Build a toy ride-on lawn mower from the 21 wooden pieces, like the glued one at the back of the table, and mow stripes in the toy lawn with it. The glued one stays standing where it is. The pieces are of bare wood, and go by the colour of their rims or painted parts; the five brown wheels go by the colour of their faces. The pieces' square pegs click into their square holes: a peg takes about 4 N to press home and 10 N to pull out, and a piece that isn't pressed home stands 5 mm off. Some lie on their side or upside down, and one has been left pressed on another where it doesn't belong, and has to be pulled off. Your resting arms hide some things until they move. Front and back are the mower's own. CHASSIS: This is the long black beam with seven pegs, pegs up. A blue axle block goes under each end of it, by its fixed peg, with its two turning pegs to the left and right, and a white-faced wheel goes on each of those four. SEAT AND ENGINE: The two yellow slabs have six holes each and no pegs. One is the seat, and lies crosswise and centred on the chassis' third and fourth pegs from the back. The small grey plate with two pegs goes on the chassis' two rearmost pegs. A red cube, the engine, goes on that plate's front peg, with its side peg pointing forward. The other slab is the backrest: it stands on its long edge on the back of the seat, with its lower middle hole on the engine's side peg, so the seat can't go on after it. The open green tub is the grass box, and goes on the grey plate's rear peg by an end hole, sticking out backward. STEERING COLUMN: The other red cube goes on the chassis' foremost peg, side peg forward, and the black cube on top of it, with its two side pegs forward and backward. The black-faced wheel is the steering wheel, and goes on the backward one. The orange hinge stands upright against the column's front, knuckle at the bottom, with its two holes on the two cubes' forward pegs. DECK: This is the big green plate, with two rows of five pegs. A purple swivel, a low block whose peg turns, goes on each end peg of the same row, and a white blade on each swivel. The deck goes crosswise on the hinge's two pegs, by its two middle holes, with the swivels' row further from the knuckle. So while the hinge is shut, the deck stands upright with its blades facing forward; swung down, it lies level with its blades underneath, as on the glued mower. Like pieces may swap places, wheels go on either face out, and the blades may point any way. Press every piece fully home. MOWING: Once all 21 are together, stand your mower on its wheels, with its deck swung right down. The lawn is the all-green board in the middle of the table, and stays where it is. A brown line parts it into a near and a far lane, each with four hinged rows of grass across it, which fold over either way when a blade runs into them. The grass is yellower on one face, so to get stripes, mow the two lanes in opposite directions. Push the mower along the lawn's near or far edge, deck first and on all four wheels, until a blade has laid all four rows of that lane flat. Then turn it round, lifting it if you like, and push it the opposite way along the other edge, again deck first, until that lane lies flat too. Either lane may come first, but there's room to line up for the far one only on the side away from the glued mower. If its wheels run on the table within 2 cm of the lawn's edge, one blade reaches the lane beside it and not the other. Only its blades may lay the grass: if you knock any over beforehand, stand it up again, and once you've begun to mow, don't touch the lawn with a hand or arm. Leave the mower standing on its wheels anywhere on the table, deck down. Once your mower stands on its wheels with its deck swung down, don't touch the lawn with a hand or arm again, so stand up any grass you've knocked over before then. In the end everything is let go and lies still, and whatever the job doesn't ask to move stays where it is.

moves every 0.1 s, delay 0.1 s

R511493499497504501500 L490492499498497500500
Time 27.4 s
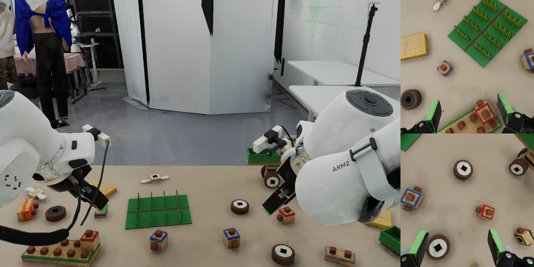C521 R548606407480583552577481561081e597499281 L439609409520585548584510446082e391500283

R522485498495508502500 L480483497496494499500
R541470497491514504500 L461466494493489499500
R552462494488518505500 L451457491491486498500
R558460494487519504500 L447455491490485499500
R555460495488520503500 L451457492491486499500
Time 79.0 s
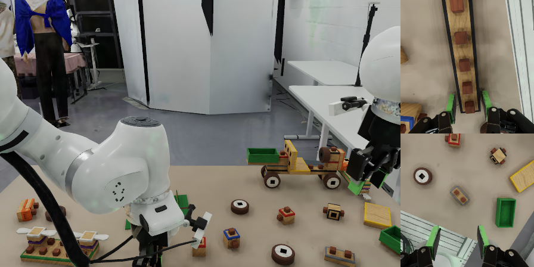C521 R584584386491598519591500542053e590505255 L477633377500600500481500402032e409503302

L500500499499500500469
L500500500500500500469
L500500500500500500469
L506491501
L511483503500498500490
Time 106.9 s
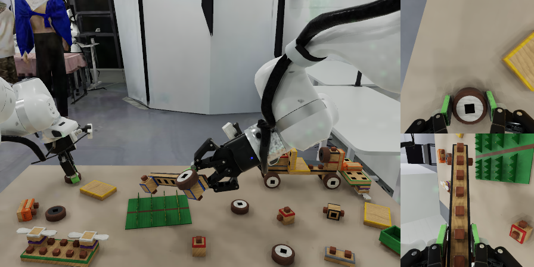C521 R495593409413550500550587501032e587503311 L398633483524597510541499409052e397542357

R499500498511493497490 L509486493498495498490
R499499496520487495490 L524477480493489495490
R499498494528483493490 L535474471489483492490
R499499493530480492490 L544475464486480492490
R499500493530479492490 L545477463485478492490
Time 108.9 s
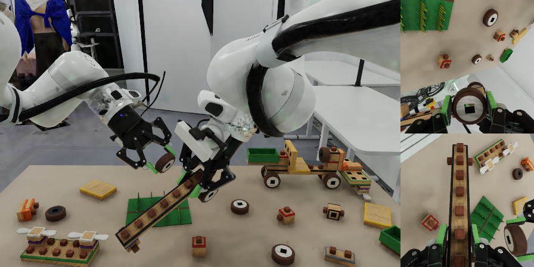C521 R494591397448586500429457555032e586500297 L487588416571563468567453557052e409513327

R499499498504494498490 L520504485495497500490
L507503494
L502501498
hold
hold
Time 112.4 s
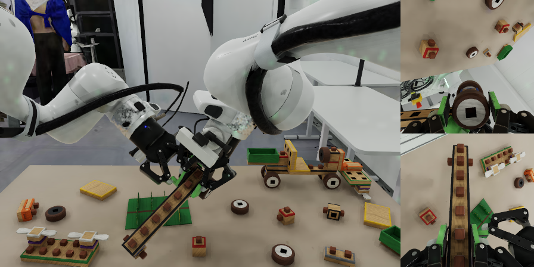C521 R494590396450586500425456550032e586500297 L499591408572561468566454560064e411511323

R503501501499504499490 L470483501500496503505
R504498502500508498490 L459480493500493505500
R509495504501518496490 L459485480502485509500
R512494505502527494490 L465495472502479511500
R515492506503532495490 L478502474504475512483
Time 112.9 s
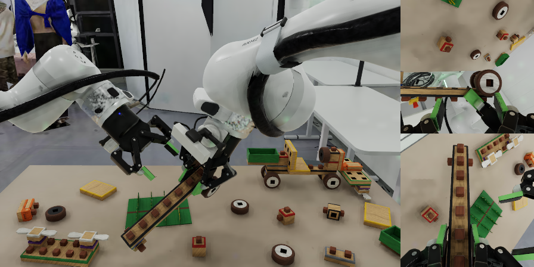C521 R497588399455588512438459567032e587500293 L482584403570569483557461573074e401505308

R515492506504533497490 L485501482504473510483
R516493508505532499490 L491500492504472508486
R515494507506531500490 L495501494504472506500
R510495505505523501490 L496500497505472504500
R507497503504514501490 L497499497506472502500
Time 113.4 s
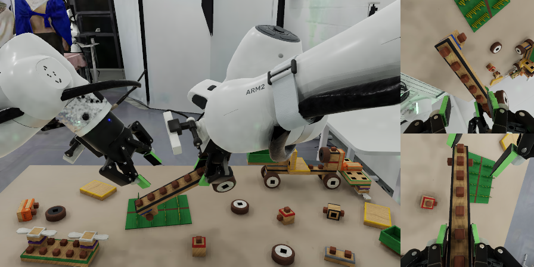C521 R503585402468587538479455586032e587499284 L478584398561577518523461589056e391500286

R504499502502506500490 L499503501506474499500
R503500501 L502507503506477498500
L506512507504486498500
L509512509503493499500
L505507508
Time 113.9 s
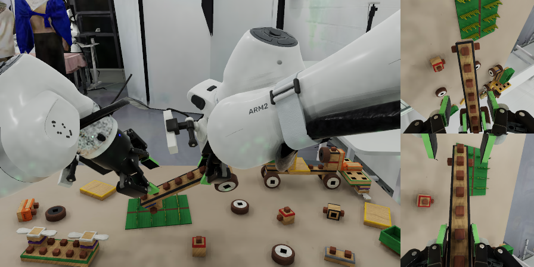C521 R504584403472586543486452587032e587500282 L479587399550573546488453588056e392501279

L502501504
L500497499
hold
hold
hold
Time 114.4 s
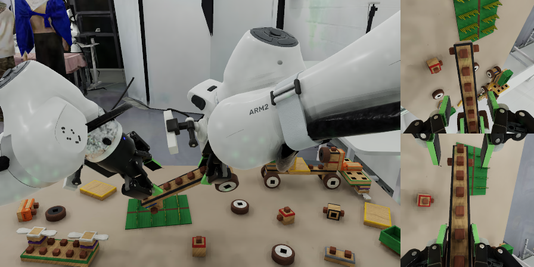C521 R504584402472586543486452587032e587500281 L480588400550573547487453587056e394500282

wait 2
L507509506
L513519512
L517523516
L515519514
L510511509
L507510507
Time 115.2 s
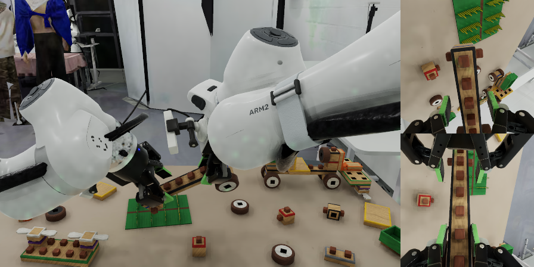C521 R504584402472586543486452587032e587500281 L485596405550573546487453587056e399501292

L505506505500499500460
L503502502500500500460
L501499500501500500460
L500500500501500500460
L500500500500500500468
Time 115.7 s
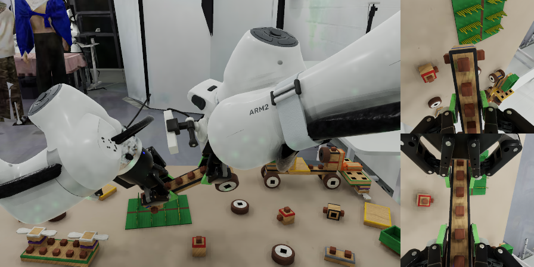C521 R504584402472586543486452587032e587500281 L487598407550573547487453587032e402501295

L500500500500500500468
L500500500500500500468
hold
hold
R500500500500500501514
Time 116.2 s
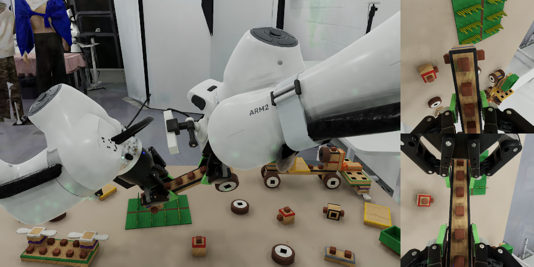C521 R504584402472586543486452587032e587500281 L487598407550573547487453587032e402501295

R500500500500500501509
R501494497500500500509
R504488494
R510472484499501500500 L494497499
R516460478 L487495497
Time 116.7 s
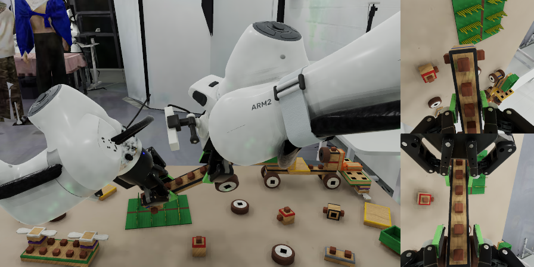C521 R506579400472586543487452587041e588500277 L486598407550573547487453587032e400501292

R524478478494503500500 L467488492
R529504483490507499500 L453483487
R534539496487511498521 L454483487
R536550499486513498521 L467488489
R538557499485513497517 L487497496
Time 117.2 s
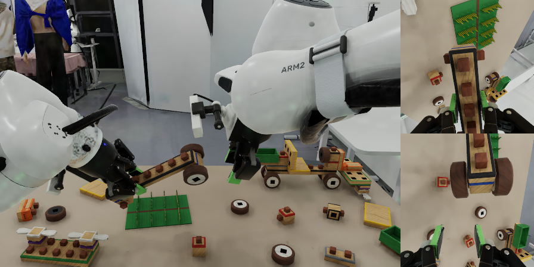C521 R520581393479592533498466594049e591501270 L469591403551572547487453587032e391500282

R537554500485514497508 L496500499
R536553500486514495500
R536554500486514494500
R536554500487514494500
R535552500488514494500
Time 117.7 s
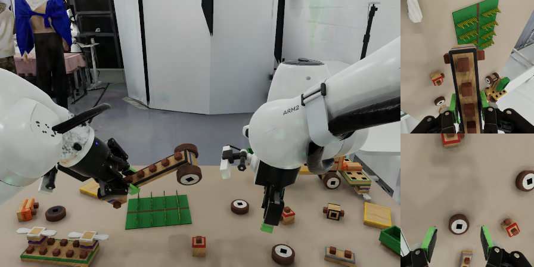C521 R542613392493599508524493597062e588499285 L467591402550573547487453587032e389501279

R526537501492511495500
R516525501495507496500
R505508501498503498500
R501503499
hold
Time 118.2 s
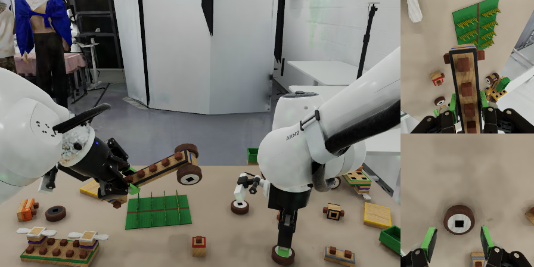C521 R550625392500600500535500594062e588500297 L467591402550573547487453587032e389501279

hold
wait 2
R500511500
R500522501
R500526502
R500520502501501500500
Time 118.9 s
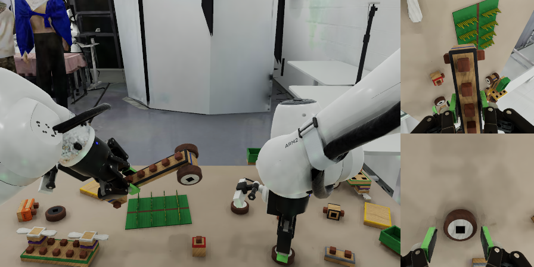C521 R550630392500600499535501594062e588500299 L467591402550573547487453587032e389501279

R500507501501501500460
R499502500500500500460
R500500501500500500460
R500500501500500500460
R500501500500500500460
